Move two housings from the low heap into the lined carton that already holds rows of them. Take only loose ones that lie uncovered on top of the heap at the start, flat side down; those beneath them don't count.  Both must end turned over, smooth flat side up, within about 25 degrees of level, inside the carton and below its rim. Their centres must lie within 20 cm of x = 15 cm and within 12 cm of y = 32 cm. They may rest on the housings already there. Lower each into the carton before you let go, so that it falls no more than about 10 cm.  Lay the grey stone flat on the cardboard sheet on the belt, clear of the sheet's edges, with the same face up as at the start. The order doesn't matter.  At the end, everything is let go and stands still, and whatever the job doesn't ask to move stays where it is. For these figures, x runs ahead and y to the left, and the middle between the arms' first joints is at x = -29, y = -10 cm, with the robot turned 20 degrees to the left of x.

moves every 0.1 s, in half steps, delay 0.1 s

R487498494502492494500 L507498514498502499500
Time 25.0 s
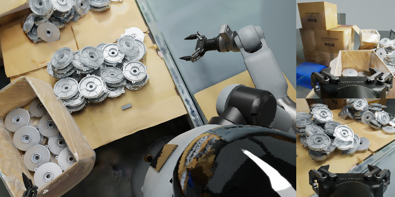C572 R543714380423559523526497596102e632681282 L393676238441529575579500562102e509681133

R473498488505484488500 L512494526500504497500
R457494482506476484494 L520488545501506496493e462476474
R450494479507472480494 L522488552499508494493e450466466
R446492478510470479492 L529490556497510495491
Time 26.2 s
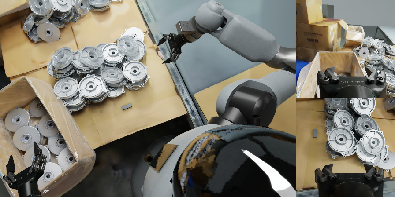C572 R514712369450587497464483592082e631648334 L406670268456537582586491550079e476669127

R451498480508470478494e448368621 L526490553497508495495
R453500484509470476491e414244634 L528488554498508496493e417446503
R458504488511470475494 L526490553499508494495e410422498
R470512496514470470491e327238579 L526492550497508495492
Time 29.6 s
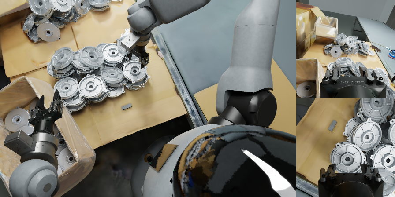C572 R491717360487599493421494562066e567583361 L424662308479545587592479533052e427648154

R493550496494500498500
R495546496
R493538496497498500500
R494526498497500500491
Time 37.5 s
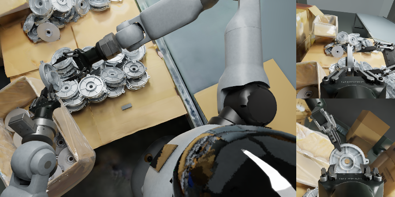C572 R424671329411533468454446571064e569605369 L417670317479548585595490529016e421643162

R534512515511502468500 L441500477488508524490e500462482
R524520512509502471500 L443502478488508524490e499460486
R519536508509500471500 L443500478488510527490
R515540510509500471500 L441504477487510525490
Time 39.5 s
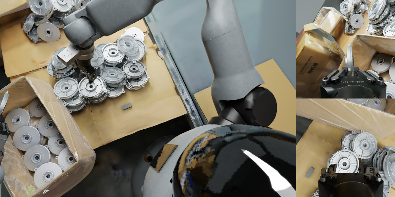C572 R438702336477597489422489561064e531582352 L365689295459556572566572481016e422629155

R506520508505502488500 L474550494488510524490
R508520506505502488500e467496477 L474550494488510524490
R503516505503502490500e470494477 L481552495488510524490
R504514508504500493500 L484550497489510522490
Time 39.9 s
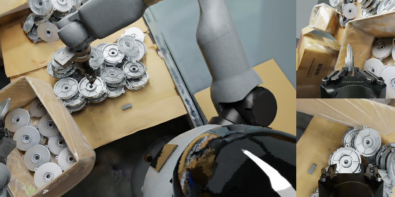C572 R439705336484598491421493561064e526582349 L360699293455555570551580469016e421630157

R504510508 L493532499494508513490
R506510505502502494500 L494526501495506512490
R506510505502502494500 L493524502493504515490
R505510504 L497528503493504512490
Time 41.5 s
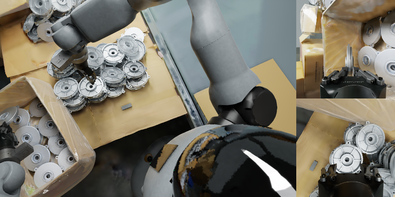C572 R439708337490599493421497561064e520582345 L358713292451554568532584457016e420634161

R503504503 L501496506
R503504503 L501496506
R503502503 L501496506
L501496506
L501496506
L499496504
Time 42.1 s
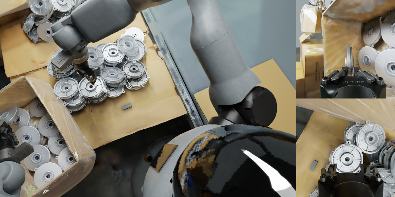C572 R440708337491599493421497561064e520582345 L358713292451553569532585457016e420634161

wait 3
R498516499500500497500 L500510503
R497530497 L502524504
R498546496497500495500 L504542501
R497552497497500495500 L504550498
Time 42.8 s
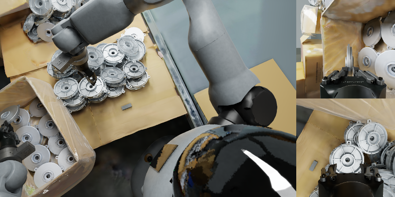C572 R440713337493599492421499561064e517585345 L358717293450553569531585457016e419635163

R497548497 L501548498
R497540495 L501544498
R497528497498500499493 L501534498
R498520499498500499493e497526510 L501526498
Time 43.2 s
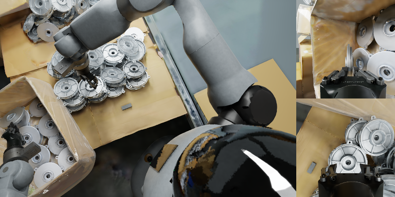C572 R439721336495599491421501561062e514591346 L359725293450553569531585457016e419638165

R497512500500500500471e503520513 L500516500500500500540
R497506495499500502474 L500508500500500500540
R498500496500500500482 L503506497498500499536
R498500496500500500486 L503508497498500499516
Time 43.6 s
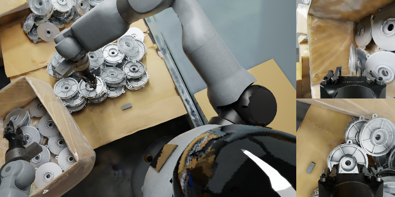C572 R439723337495600492421501561048e514593347 L358726294450552569530585457053e418639166

R498500496499500502486 L503506497498500499505
R498500496499500502485 L503506497
L503506497
L503506497
R497490495 L510500488
R494482492 L515490479
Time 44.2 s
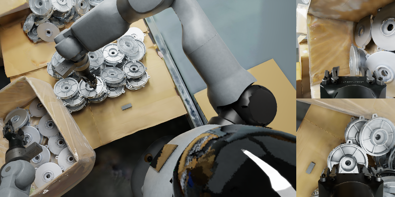C572 R439723337495600492421501561048e514592347 L359726293450553569531585457058e419638164

R488466490497500503490 L520478470
R482454487496500507490 L524472468501498498500e520492454
R479448488495500519490 L527464471505496491500e523490451
R481450489492500525490 L529454475508494484500
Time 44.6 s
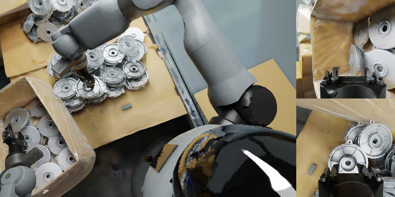C572 R436715335489599490421497561048e518590348 L363721287450553569533585458058e422636158

R486454488490500531490 L528446485512490476500
R482456487489500535490 L531442497515490473500
R486456486489500535490 L539442509516488472500
R486456486489500535490 L542444512516488469500
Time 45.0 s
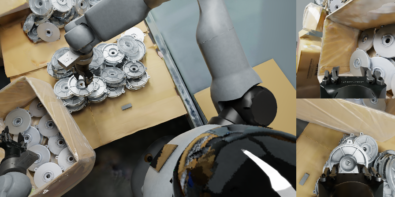C572 R432707334466593484423483562048e532588356 L369710285454555570551580470058e425633151

R486454486488500537490 L551448520517488467500
R485456490488500537490 L549450520516486469500
R483456489488500537490 L554454522516488469500
R485456487488500537490 L554454522517488470500
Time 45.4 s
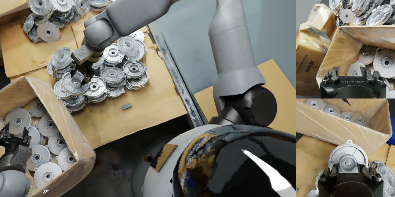C572 R429698332443579478430468564048e546591362 L379701289461557572571568484058e426632149

R487458487489500535490 L553456518517488470500
R486458488489500535490 L556458521516488469500
R485456487488498537490e550544521 L554460519516486469500
R485458490488500537490e546548520 L557458522516488469500
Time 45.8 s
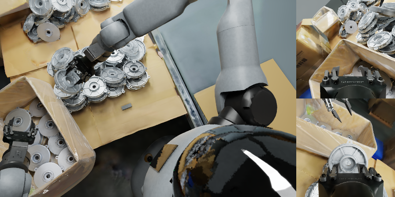C572 R426690330425560472439456566048e556597367 L389692294466556576586552500058e427631148

R484458492488502537490 L559460520516488469500
R483456489488500537490 L556460521517488470500e503510497
R489466491491500526490 L557462519516488469500
R493478496493500518490 L557464519516488469500
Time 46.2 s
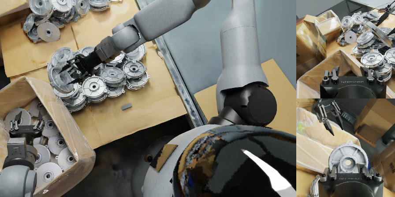C572 R423683329414540469451448570048e562605369 L400684298472554579594530513058e427632148

R493478496494500516490 L559460523514488470500
R493478499496500515490 L563464524516488469500
R492480501497500513490 L563460524517490470495
R492480501497502513490 L557466519514490470495
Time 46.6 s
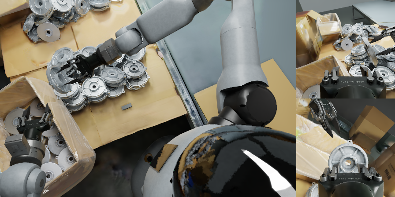C572 R422680327411530467455445571048e563608370 L411676303475550583597507525057e427633149

R495486503498502509490 L538478514508494481500
R497488500 L532482511507496485500
R496486499498500506490 L531484510508494484500
R496486499498500506490 L532484511507494485500
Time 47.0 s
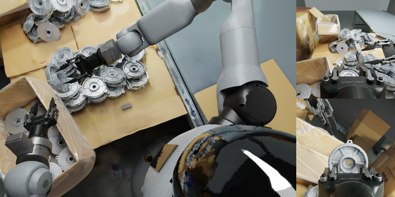C572 R421679327409526467458444572048e563609370 L418671305477548585595492530054e426634150

R497490500498500506490 L526488509505496488500
R497490503 L519490505504498493500
R496490505 L515492504504498493495
R495488503499500504490 L515494504504498493495
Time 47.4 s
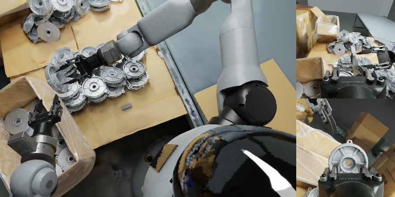C572 R421679327409524467459444572048e563610370 L421668307478546586594486532051e425635151

R495488503 L515494504504498493500
R496490502 L515496504504500493500
R496488502499500504490 L515496504502500494500
R497488500498500506490 L515496504502498494500
